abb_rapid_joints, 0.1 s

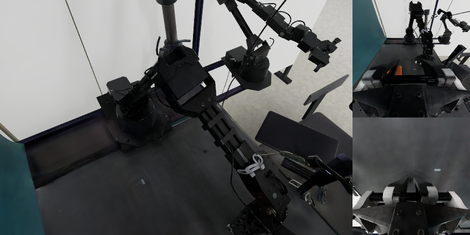R joints 14 35 -5 0 60 15, -121 -9 12, 1 0 -100, 100 -1 1, 13. L joints -1 -55 69 -2 -15 1, -5 182 274, -2 -98 -21, -100 1 2, 66. Camera 123 11 689, -30 -52 -80, -86 51 0
T_ROB_R: MoveAbsJ [14.2,35.1,-4.8,0.3,60.1,14.9], vmax, fine, tool0;
T_ROB_R: g_MoveTo 13.4;
T_ROB_L: MoveAbsJ [-0.9,-54.8,68.6,-1.7,-15.4,0.5], vmax, fine, tool0;
T_ROB_L: g_MoveTo 66.0;

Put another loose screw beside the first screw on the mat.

T_ROB_R: MoveAbsJ [14.5,32.3,-4.2,0.6,62.0,14.9], vmax, fine, tool0;
T_ROB_R: g_MoveTo 12.7;
